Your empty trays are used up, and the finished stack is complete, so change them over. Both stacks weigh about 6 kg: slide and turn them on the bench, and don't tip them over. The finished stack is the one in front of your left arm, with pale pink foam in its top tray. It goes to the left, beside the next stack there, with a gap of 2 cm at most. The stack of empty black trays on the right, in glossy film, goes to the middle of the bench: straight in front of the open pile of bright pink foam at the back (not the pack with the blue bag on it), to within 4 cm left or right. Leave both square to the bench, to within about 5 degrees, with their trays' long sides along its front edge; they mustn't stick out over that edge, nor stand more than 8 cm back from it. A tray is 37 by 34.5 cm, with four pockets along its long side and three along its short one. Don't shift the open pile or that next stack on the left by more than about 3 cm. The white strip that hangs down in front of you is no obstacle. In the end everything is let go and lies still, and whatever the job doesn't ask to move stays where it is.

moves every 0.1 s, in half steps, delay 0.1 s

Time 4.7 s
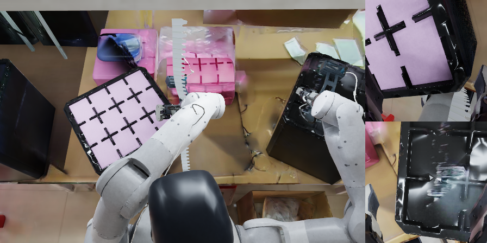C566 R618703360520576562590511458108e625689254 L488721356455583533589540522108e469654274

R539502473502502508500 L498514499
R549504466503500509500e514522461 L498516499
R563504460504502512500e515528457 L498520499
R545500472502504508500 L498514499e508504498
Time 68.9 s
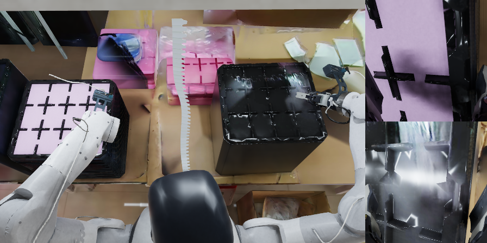C566 R617719372462571559590542507109e618681261 L420730348467586540591540489109e416648253

R503510524496494502500 L503436502505502496500
R500508529495494504500 L495434504511502491500
R495506518 L476436503517502482500
R490502508 L463440502523502477500
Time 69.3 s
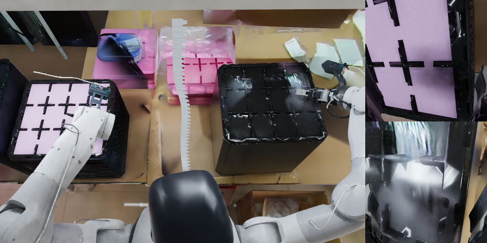C566 R617720377458572555589544509109e617682268 L420717349474585546593534489109e412650245

R488496499 L456444502527502475500
R489496498 L457446500528502473500
R487494498 L455448499526502472500
R484494499 L455446499526502472500
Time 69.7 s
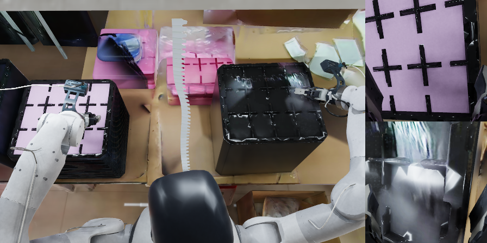C566 R617720377459573556590544508109e616682268 L413707349489579560598520492109e401656235

R484494499 L471466500517500482500e457544471
R482494498 L488488499506500494500e481520489
R478492497
R475492498
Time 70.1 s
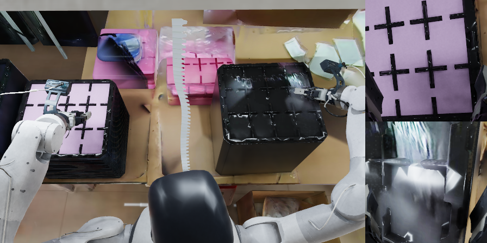C566 R617720377460573556590543507111e616681268 L408701349497574567599510493109e394664230

R473490497
R471488497
R468488498
R467488499502494501500
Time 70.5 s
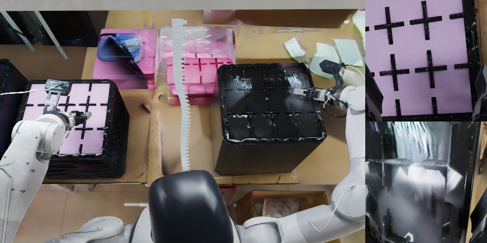C566 R616720376461574555590543506112e616681267 L408701349497574567599510493109e394664230

R467488499503494502500
R467488499502494504500
R467486499502494504500
R466488501502494504500
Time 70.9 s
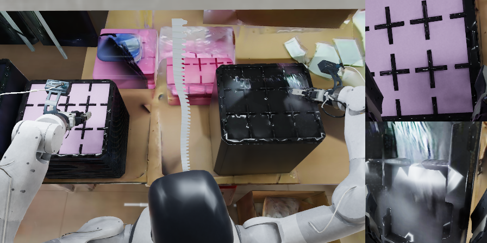C566 R615720376462574556590542507113e616680267 L408701349497574567599511493109e394663230

R464488500502494504500
R464488500502494504500
R464488500502494504500
R464488500502494504500
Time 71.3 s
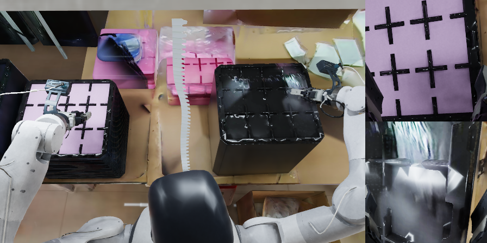C566 R614720376461574556590543506113e616680266 L408701349497574567599511493109e394663230

R464488500502494504500
R464488500502494504500
R464488500502494504500
R464488500502494501500
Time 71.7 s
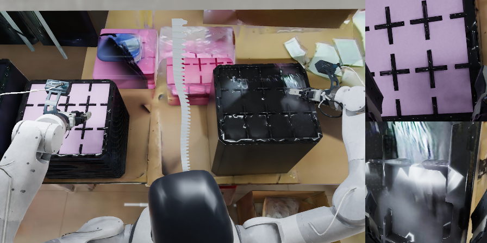C566 R612720376461573556590543506113e616679265 L408701349497574567599511493109e394663230

R462488499502494501500
R462488499502494504500
R464486500502494504500
R465486498502494504500
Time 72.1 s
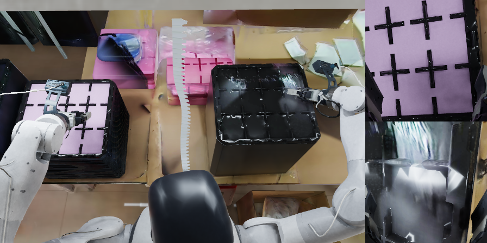C566 R610720376462574555591542506113e615679265 L408701349497574567599511493109e394663230

R464488500502494504500
R464488500502494504500
R464488500502494504500
R462488499502494504500
